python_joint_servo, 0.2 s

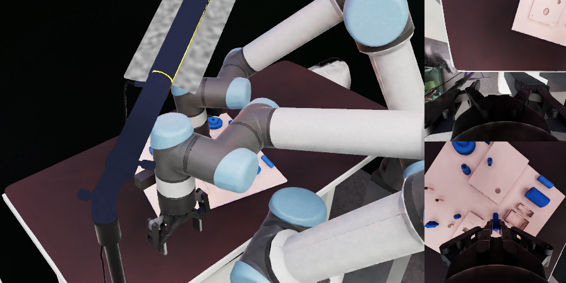R joints -144 -62 102 -124 -99 106, 411 165 55, 0 -18 -98, -94 -35 6, 14. L joints -161 -129 146 -106 -91 19, 149 442 151, -1 -1 -100, 0 -100 1, 85. Camera -401 825 925, 60 -52 -61, -66 -76 -1
right.servo_j([-2.521, -1.079, 1.778, -2.163, -1.721, 1.843])
right.gripper.move(0.014)
left.servo_j([-2.809, -2.256, 2.549, -1.848, -1.580, 0.329])
left.gripper.move(0.085)

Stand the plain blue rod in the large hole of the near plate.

right.servo_j([-2.737, -1.157, 1.924, -2.290, -1.289, 1.511])
right.gripper.move(0.000)
